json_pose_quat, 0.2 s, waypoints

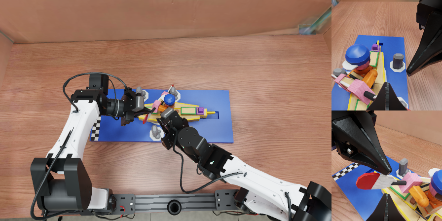R 262 46 206, 69 62 -37, 66 -75 -3, 0. L 296 83 210, 2 -91 -42, -100 -2 -1, 0. Camera 32 32 909, 36 -1 -93, -4 -100 0
{"right": {"position": [0.262, 0.046, 0.206], "rotation": [0.208, -0.777, -0.283, -0.522], "gripper": 0.000}, "left": {"position": [0.296, 0.083, 0.210], "rotation": [0.377, 0.600, -0.590, 0.387], "gripper": 0.000}}

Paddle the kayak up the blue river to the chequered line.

{"right": {"position": [0.286, 0.030, 0.244], "rotation": [0.258, -0.794, -0.238, -0.496]}, "left": {"position": [0.280, 0.085, 0.187], "rotation": [0.384, 0.600, -0.590, 0.380]}}
